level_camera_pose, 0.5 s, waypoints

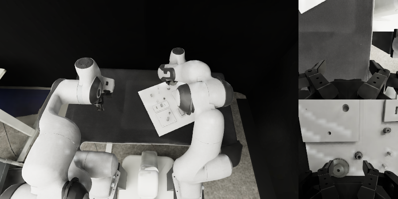R 182 1089 749, 3 100 3, -92 4 -38, 59. L -245 859 458, 0 100 1, -3 1 -100, 85. Camera 1177, 1 88 48, 100 -1 0
R546772437503600503408504462059 L439715364500600501497501400085

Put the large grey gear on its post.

R548780450500600500409500459059
